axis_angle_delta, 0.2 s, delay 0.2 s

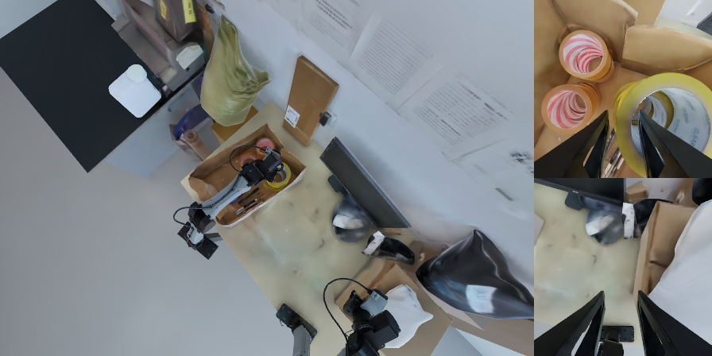R 274 -349 306, 48 2 -88, 3 -100 -1, 43. L 484 226 176, 43 5 -90, 18 -98 3, 41. Camera 265 62 1235, 16 13 -98, 61 -79 0

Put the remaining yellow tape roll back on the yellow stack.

right rotation: 0.92 -0.21 0.33 0.1; gripper: 4.4
left position: -0.4 0.3 2.2; rotation: 0.80 0.54 0.27 2.1; gripper: 4.1
